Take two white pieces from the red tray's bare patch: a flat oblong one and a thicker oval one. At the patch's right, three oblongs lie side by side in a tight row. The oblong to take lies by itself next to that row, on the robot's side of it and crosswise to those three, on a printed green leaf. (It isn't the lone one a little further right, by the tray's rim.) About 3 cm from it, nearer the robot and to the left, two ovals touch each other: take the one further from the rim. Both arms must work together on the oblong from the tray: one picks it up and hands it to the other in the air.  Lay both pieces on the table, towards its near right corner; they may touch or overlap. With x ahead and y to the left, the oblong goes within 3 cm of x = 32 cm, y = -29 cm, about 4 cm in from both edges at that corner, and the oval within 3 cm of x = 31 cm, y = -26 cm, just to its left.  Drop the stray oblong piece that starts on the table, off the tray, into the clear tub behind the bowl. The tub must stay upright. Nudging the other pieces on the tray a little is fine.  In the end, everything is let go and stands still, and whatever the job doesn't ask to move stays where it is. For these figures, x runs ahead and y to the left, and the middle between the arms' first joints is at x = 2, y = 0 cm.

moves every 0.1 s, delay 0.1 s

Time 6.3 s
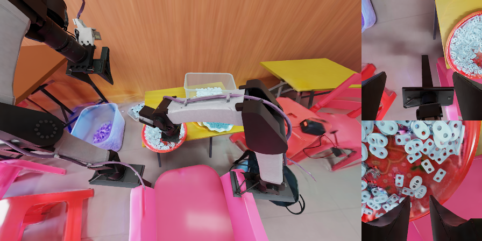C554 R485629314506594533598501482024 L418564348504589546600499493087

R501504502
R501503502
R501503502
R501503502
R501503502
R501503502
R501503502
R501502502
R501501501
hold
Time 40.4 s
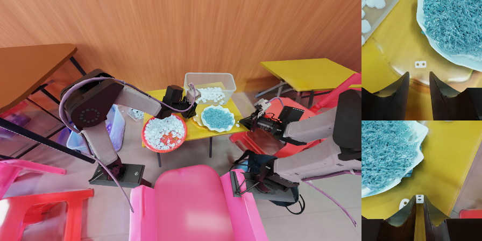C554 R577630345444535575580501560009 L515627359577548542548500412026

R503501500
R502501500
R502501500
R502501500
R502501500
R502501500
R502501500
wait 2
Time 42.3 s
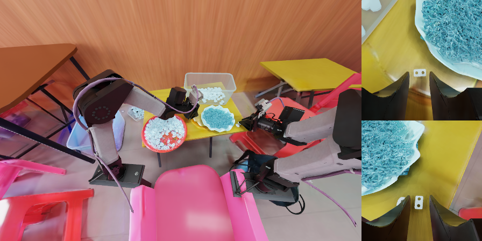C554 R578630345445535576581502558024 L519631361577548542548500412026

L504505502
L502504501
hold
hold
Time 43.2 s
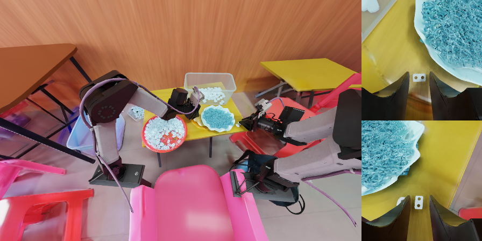C554 R578630345445535576581502558024 L520633361577548542548500412026

L498509498
L497506499
L497506498498499501474
L497506498498499501474
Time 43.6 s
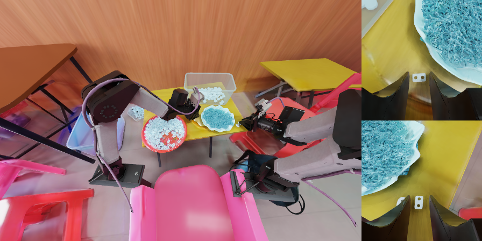C554 R578630345445535576581501558024 L520634361577549542548500412021

L497506498498500502484
L497506498499500502484
L497506498499500502484
R504488507504500497500 L498494499501500500490
R508476515509500495500 L500482500502500498490
R507465514509500495500 L493473497502500498490
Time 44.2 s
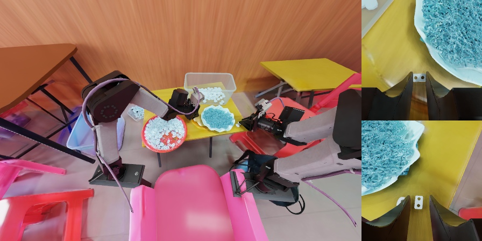C554 R578630345445535576581501558024 L521634362577549542549499413016

R506457511508500496500 L487465493502500498490
R505446506505500496500 L479451489503500497490
R506439503504501496500 L470448484
R511443503503502494500 L475452487
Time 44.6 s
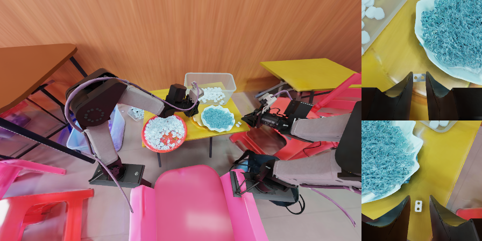C554 R579620345445535576582502558024 L518623360577546543549500413016

R515454501501504492500 L483454494502501498490
R517465498498504492500 L490455498503501497490
R515472500500503492500 L494459501504501497490
R514476502501502492516 L496451502505501496490
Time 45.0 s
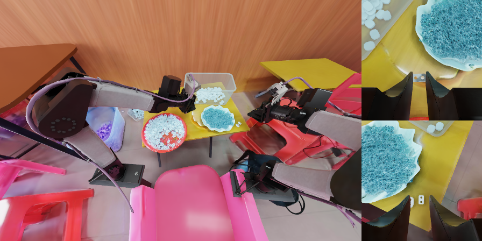C554 R581609343449542575584505554024 L514612357577547543549499413016

R511481501500502493516 L495447501504501497490
R511482499499502493509 L494442500504501497490
R510482501500501494500 L495449501504501497490
R509483503503500494500 L496450507503499498490
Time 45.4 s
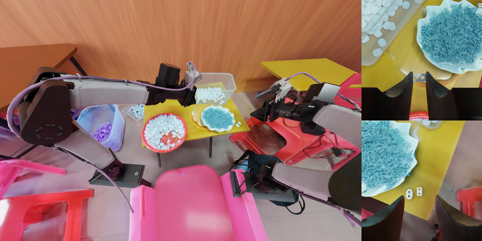C554 R584607341452548574586507551039 L514599357577546544549500413016

R506485505505499494500 L496453513501498500490
R504487504504499495500 L496455515501497500490
R502487504504499496500 L498470528501493499490
R502487504504499497500 L499491537499489501490
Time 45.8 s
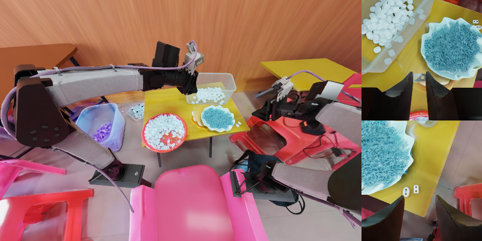C554 R585606341454549574586506550039 L515584360577544545551500414016

R502487504504498497500 L499507544496486504490
R502487504504498497500 L496510533496488504490
R501487504504498497500 L495504534498487502490
R501487504504499497500 L495498538499486500490
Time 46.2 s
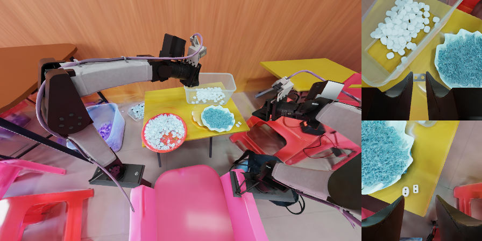C554 R585606341454550574586505550039 L517585372571547552559500419016

R501487504504499497500 L496498546499484500490
R501487504504499497500 L493502534498487501490
R501487504504498497500 L493505534498488501490
R501487504504498497500 L495503538499487501490
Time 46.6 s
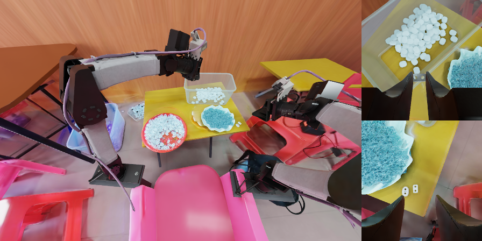C554 R586606341454550574586505550039 L518584383564547560569500427016

R500489503504498498500 L496503546499485501490
R500491502503499498500 L493514543498487502490
R500491502503499498500 L492519537498490502490
R500491502503499498500 L491521530497492502490
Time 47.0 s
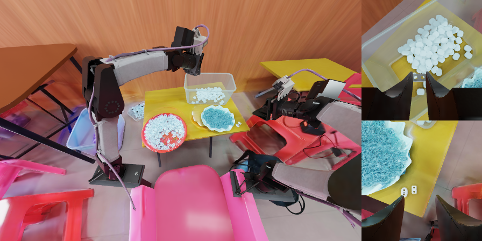C554 R586605342455549574586504550039 L520586396557547567576500435016

R500491502503499498500 L492517525497494502490
R499491502503499498500 L492511516498496502490
R500492502503499498500 L492509513499497501490
R500494501 L492509511499497501490
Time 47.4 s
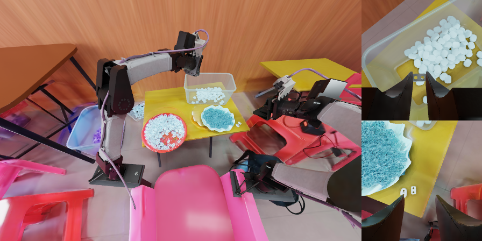C554 R586604342455549575586503550039 L520591403553549569579500439016

R500496501 L493510511498498501490
R499496501 L493511511498498501490
R499496501 L493510511
R499497501 L493509510
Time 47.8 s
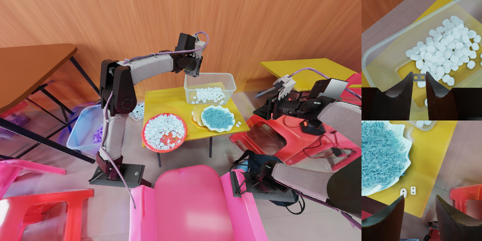C554 R586604342455549575586502550039 L520594405552550569580500440016

R500497501 L493509509
R500497501 L493508508
R499497501 L493505507
R499497501 L494503506
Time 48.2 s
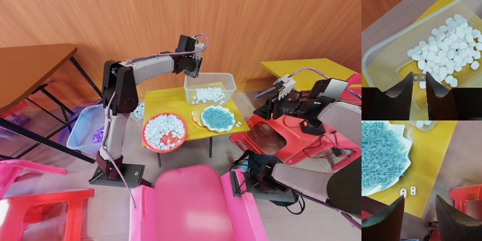C554 R586604342455548575586502550039 L519596406551551569580500440016

R499497501 L494502505
R500497501 L494502505
R500497501 L494501505
R500497501 L494501505
R499497501 L494501505
R499497501 L494502505
R500498501 L494501505
R500498501 L495501504
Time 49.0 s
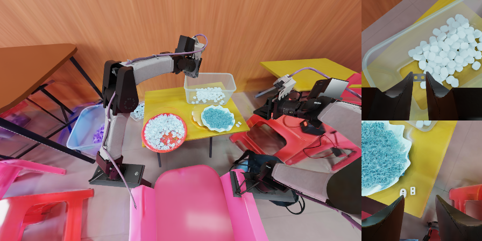C554 R586604342455548575586502550039 L519596407551551569581500441016

R500498501 L497501503
R500498501 L498501502
R500498501 L497501502
L497501502
L497502502
L497501502
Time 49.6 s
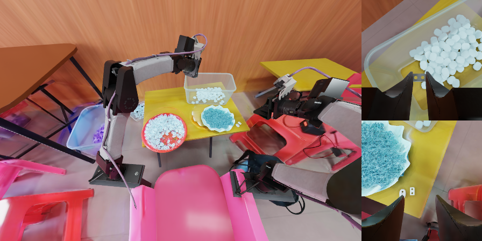C554 R586603342455548575586501550039 L518596407551551569581500441016

L497502502
L497502502
L497502502
L497502502
L497502502
L497502502
L497502502
L498502501
L499501501
hold
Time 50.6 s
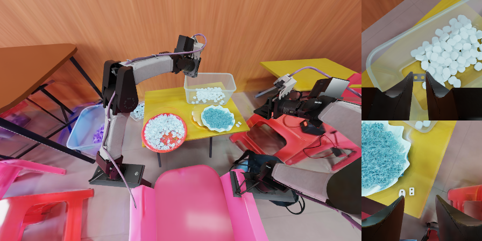C554 R586603342455548576586501550039 L518596408551551570581500441016

hold
hold
hold
hold
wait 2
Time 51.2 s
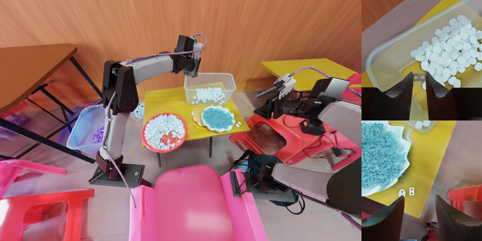C554 R586603342455548576586501550039 L518596408551551569581499441016

hold
L500501499500500501525
L499501499500500501525
L499501500500500501520
hold
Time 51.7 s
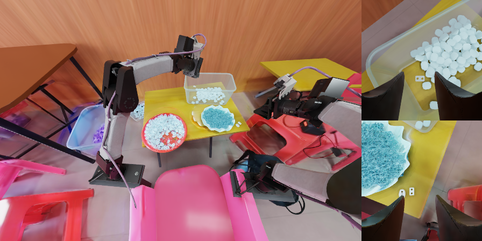C554 R586603342455548576586501550039 L518596408551551569581499441039

hold
hold
hold
L499476499504500498500
L499451499508500495500
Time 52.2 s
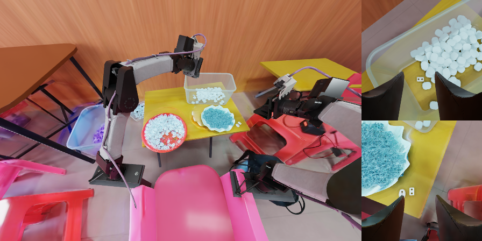C554 R586603342455548576586501550039 L518596408551551569581499441040

L497444496507500495500
L494441492506500496500
L485446480504500498500
L478450471503500498500
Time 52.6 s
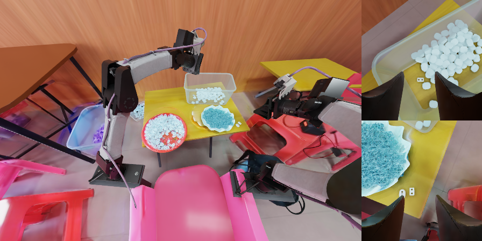C554 R586603342455548575586501551039 L518590407551550570581499441040

L479457472503500499500
L479471472
L481487474500500501500
L481496475
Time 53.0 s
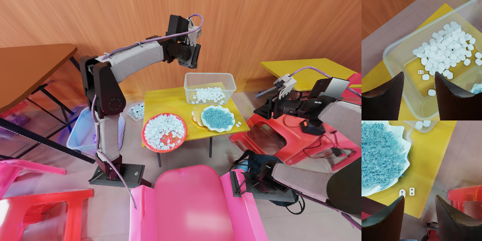C554 R586603342455548575586501551039 L512579400552548571581500441040

L484492478499500501500
L485487481
L489486485
L489489486
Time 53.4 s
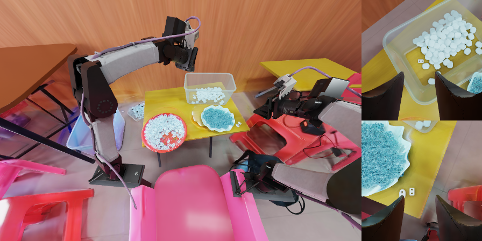C554 R586603342455548575586501551039 L509579396551551570581500441040

L489493486500500500500
L489494485
L489493485500500500500
L489492485
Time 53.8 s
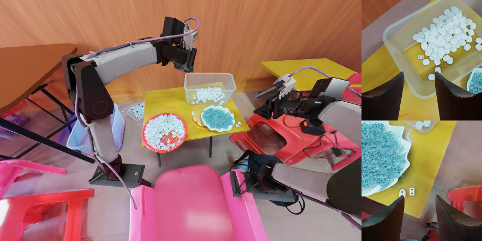C554 R586603342455548575586501551039 L507580394551552569581500441040

L490491486500500500500
L491491488
L492492490
L493492491
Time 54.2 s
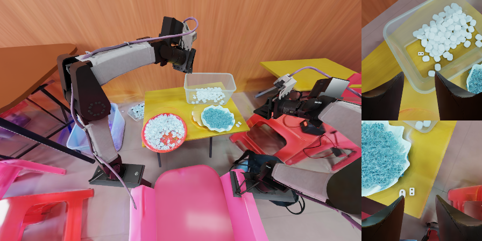C554 R586603342455548575586501551039 L506580392550552569581500441040

L493492491
L493492491
L493492491
L493492491
L493492491
L495491493
L497495496
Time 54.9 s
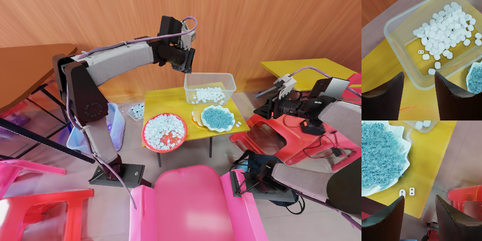C554 R586603342455548575586501551039 L505578391551552569581500441040

L499500498
L499505499
L500505499
L500504499
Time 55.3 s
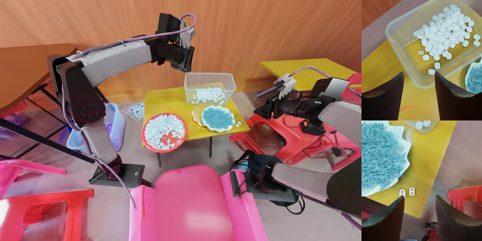C554 R586603342455548575586501551039 L505577390551551569581500441040

L500503499
L500503499
L500503499
L500503499
L500503499
L500503499
L500502500
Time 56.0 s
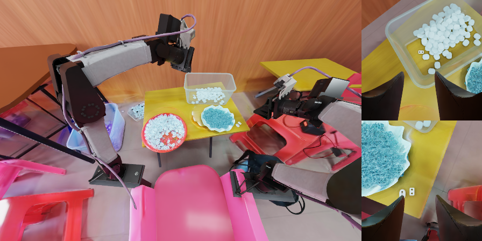C554 R586603342455548575586501551039 L505577390551551569581500441040

hold
hold
hold
hold
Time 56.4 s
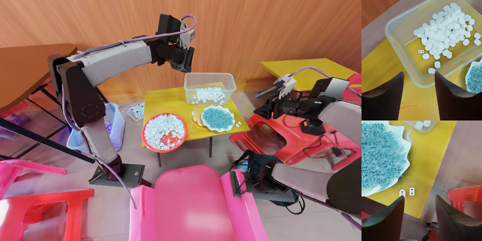C554 R586603342455548575586501551039 L505577390551552569581500441040

hold
hold
hold
hold
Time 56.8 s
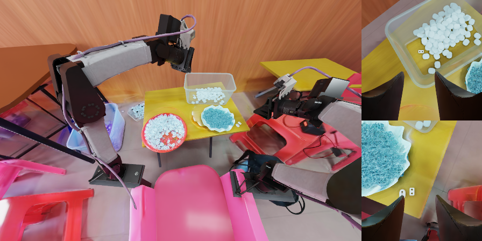C554 R586603342455548575586501551039 L505577390551552569581500441040

hold
hold
hold
hold
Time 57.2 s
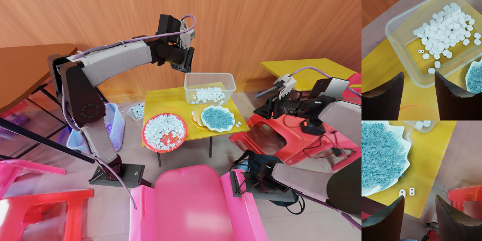C554 R586603342455548575586501551039 L505577390551552569581500441040

done
